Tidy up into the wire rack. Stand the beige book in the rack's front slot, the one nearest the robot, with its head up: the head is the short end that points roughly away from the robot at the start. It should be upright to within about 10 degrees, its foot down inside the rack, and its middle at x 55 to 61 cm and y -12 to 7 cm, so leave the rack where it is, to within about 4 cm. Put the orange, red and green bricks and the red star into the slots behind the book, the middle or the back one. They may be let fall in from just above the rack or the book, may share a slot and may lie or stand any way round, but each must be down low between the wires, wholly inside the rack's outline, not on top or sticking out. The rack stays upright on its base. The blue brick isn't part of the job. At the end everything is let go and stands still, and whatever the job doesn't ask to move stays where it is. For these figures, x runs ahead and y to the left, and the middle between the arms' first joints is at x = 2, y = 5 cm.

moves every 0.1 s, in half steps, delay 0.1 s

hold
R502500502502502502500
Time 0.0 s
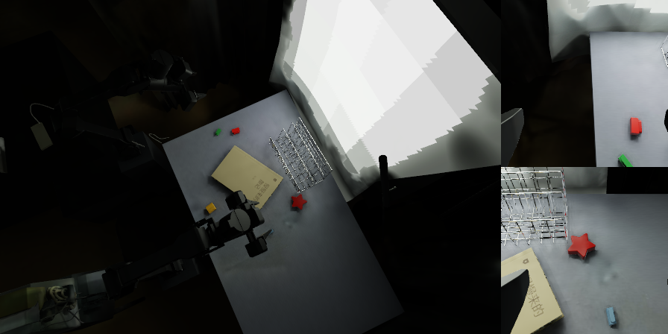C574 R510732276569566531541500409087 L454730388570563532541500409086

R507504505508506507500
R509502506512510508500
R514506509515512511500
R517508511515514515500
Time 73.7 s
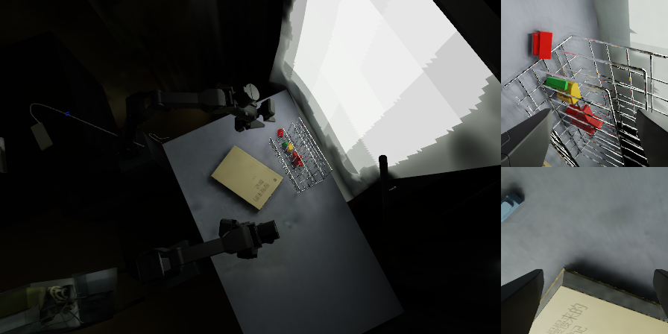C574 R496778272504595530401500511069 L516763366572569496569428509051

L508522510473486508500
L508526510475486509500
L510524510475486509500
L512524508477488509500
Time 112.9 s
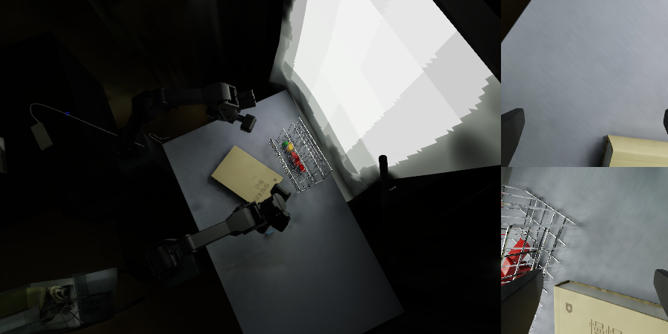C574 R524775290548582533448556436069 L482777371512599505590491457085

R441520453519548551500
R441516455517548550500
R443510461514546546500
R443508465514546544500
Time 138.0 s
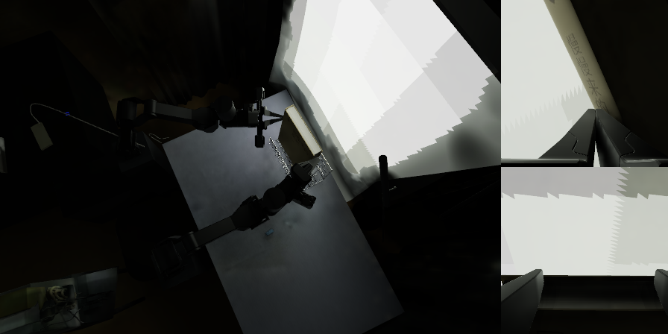C574 R548714314574500568501600500069 L527720353599488496502542409000

R479508527500490500500 L500506469500510498500
R482520528500490498500 L501516467502510498500
R482528528500488498500 L504522469502510498500
R484528530500488498500 L502524469502510498500
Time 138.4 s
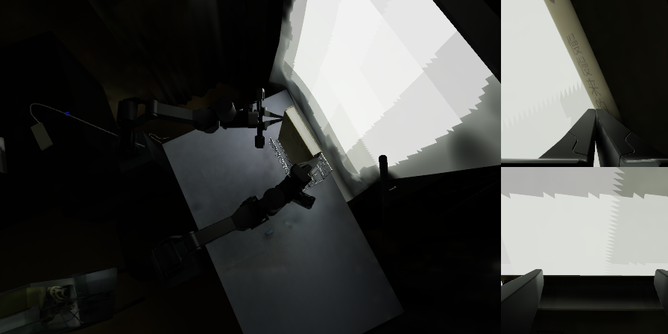C574 R548717314573499568501600500069 L527722353599487496502542409000

R484528530500490500500 L501520467502510498500
R482528530500490500500 L502522469502510498500
R480526529500488500500 L501520467500510498500
R482528528500488498500 L501520467500510498500
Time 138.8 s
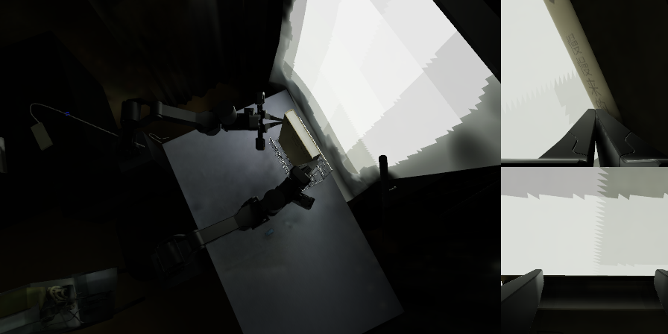C574 R549722314574499568501600500069 L527728353599487496502543410000

R482528528500488498500 L499522467502510498500
R479528527500488500500 L499524467502510498500
R479528527500490500500 L499522467502510498500
R479528527500490500500 L499520467502510498500
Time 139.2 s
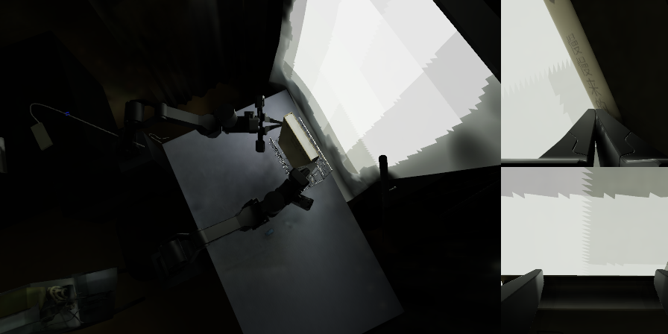C574 R549728314573499568502600500069 L527733353599487496502543410000

R479528527500490498500 L497518468500510498500
R477528527500488498500 L499522465500510498500
R479528527500488500500 L499520465502510498500
R481528525500490500500 L497518466502510498500
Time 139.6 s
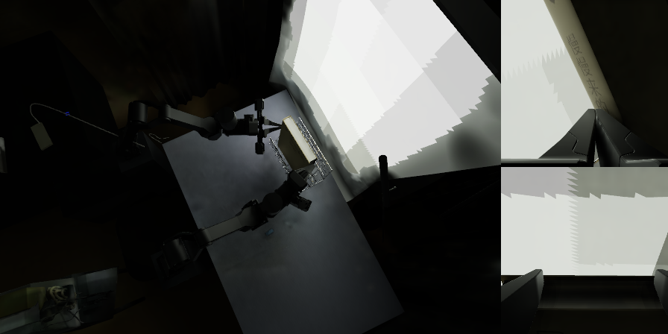C574 R549733314573498568502600500069 L527739353599486496502543410000

R480528529500490500500 L497520466502510498500
R479528527500490498500 L499520465502510498500
R477530527500488498500 L499520465501510496500
R477528525500488498500 L496520464501510496500
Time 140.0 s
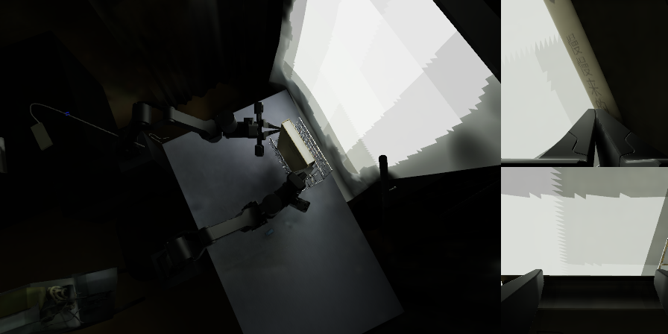C574 R548739314574498568502600501069 L527744353599486496502543410000

R477528527500488500500 L497522466502510498500
R479526525500490498500 L497518466502510498500
R477518527500490498500 L497510468502508498500
R477516525500490498500 L497508468502510498500
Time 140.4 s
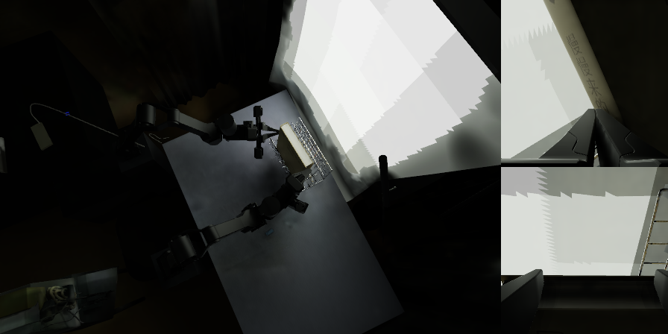C574 R548744314573497568503600501069 L526750353599486496502543410000

R477516527500488498500 L497510468502510498500
R479518525502488500500 L499510465501510496500
R479516525500490500500 L499508465501510496500
R479516527500490500500 L499506465502510498500
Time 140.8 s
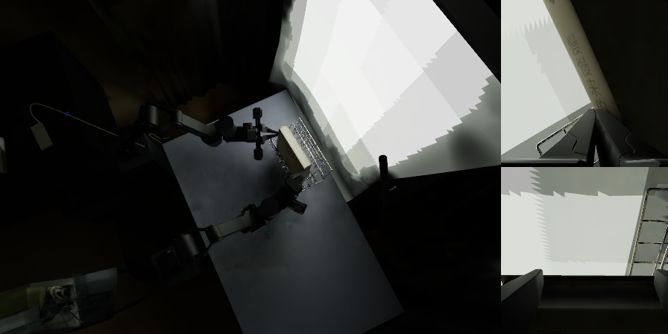C574 R548747314573496568504600501069 L526753353599485495503544410000

R479518527500488500500 L497506468502508498500
R477514527500488500500 L499504467502510498500
R479512525500490498500 L499502467502510498500
R479510527500490498500 L500500469502510498500
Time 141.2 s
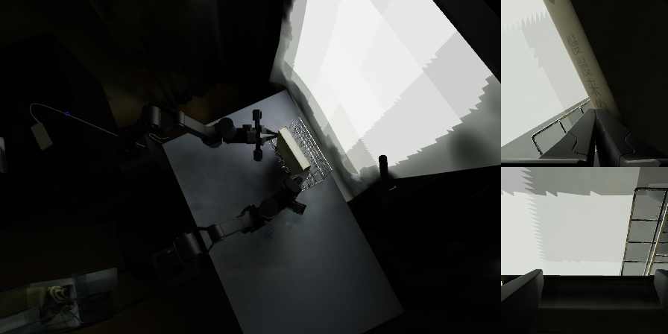C574 R547750314573496568504600501069 L526756353599485495503544410000

R480508529500488498500 L499500467499510496500
R479510527500488500500 L499500467499510496500
R479510525500490500500 L499502467502510498500
R479508527500490500500 L499500467502510498500
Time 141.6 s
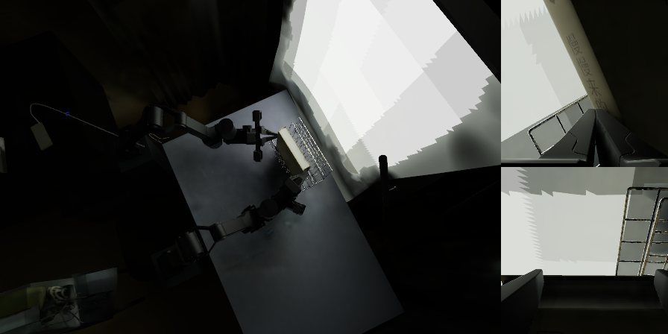C574 R547752314573496568504600502069 L526757353599484495503544410000

R481510527500490500500 L500500469502508498500
R481508525500490498500 L499502467500510498500
R479508525500490498500 L499500465500510498500
R479506527500490498500 L499500467502510498500
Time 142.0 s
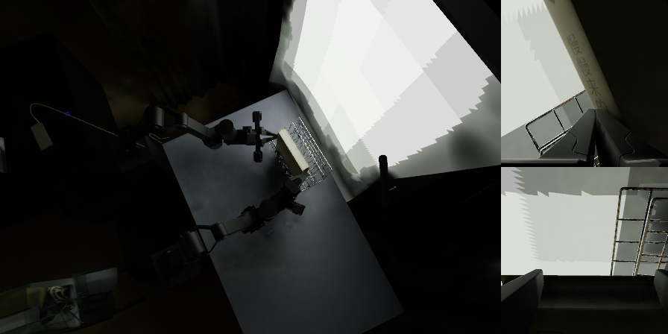C574 R547754314573496568504600502069 L526759353599484496503544410000

R477510527500488500500 L499502465502510498500
R479510527500488500500 L499502467502510498500
R479510527498488500500 L499500467502510498500
R479506527498490500500 L499498467500510498500
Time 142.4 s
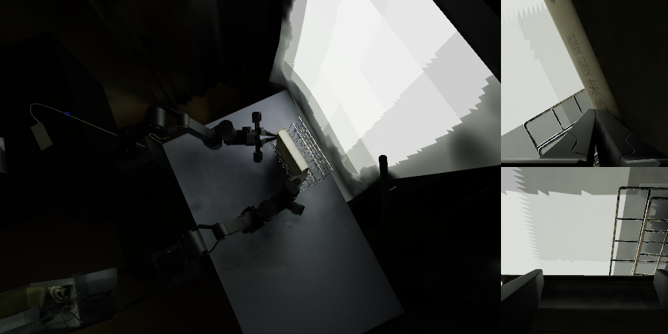C574 R547754314573494568506600502069 L525760353598483495504544410000

R479504527500490500500 L499498465500510500500
R481506525500490500500 L499498465502510500500
R479506527498488500500 L499496467502510500500
R481504527498490502500 L499498467500510500500
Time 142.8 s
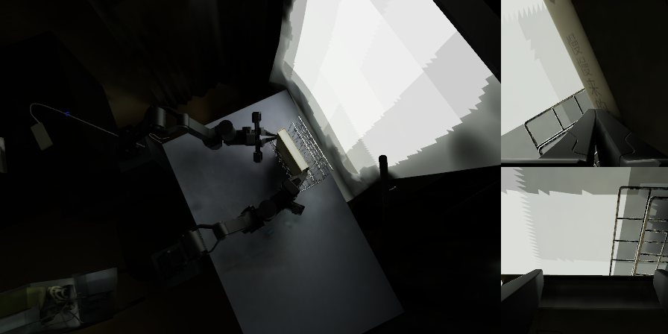C574 R547754314573494568506600502069 L525760353598483496504544410000

R479504525498490502500 L501498467500510500500
R477506527498488500500 L499498467500510500500
R479506525498490500500 L499496467502510498500
R479504527500490500500 L501498467502510498500
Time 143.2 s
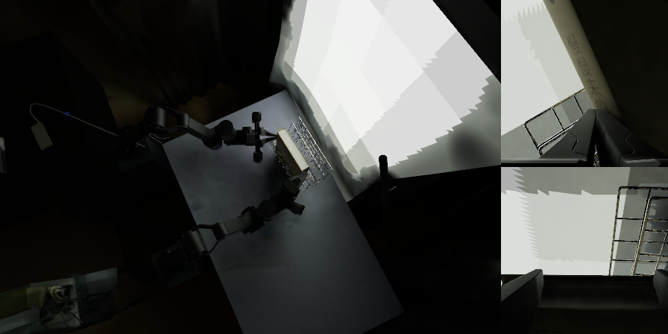C574 R547754314573494568506600502069 L525760353598483496504544410000

R481508525500490502500 L499498467502510500500
R479508527498488502500 L499496467500510500500
R479506527498490502500 L500496469500510500500
R483504524498490500500 L499498467500510500500
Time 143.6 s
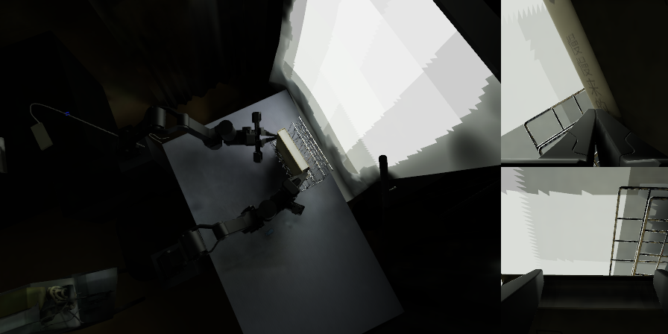C574 R547754314573494568506600502069 L525760353598483495504544410000

R479506527498488500500 L500498469502508500500
R479506527498488500500 L499498467502510500500
R479504527500490502500 L499496467502510498500
R479504525500490500500 L499496467500510498500
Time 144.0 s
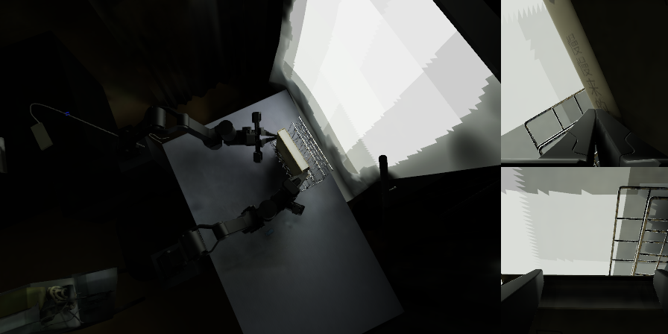C574 R547754314573494568506600502069 L525760353598483496504544410000

R485508517498492502500 L499496476500508500500
R490508510498494502500 L497498486500506500500
R493506506498494502500 L496498491500504500500
R495506503498494502500 L497500495
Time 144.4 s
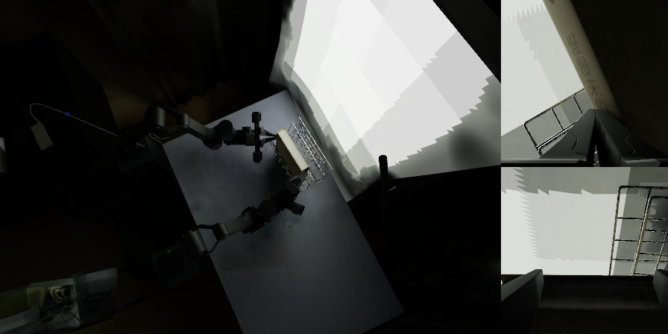C574 R547754314573494569506600502069 L525760352598483495503544410000

R498506498498496502500 L496498501500502500500
R503506495498500502500 L498498509
R505506493 L496500511500498502500
R508504488498502502500 L496498519
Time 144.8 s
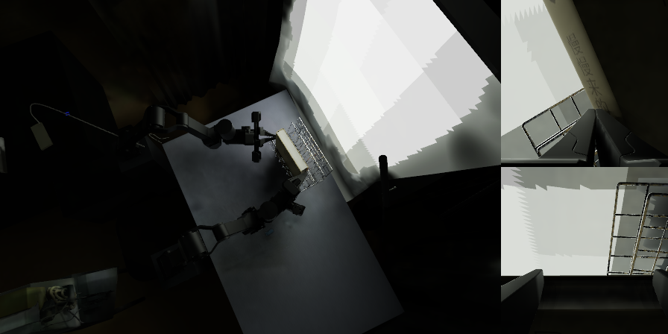C574 R546755314571495571505600502069 L524760352598483492501545410000

R506496480500504500500 L490492519500496500514
R503490477500506500500 L485486517498496500509
R489468466500506502507 L467468509500498500536
R476448454500506500507 L450448505500498500522
